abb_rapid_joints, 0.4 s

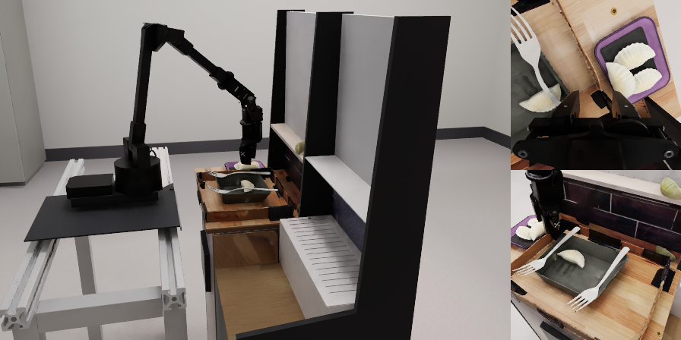R joints 19 11 28 11 46 41, 280 121 66, 4 15 -99, 47 87 15, 36. Camera 45 -1062 451, 20 92 -33, 98 -21 0
MoveAbsJ [19.3,10.7,27.8,10.7,46.3,40.5], vmax, fine, tool0;
g_MoveTo 36.3;

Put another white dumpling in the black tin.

MoveAbsJ [21.3,13.3,23.7,13.5,47.8,25.1], vmax, fine, tool0;
g_MoveTo 35.8;
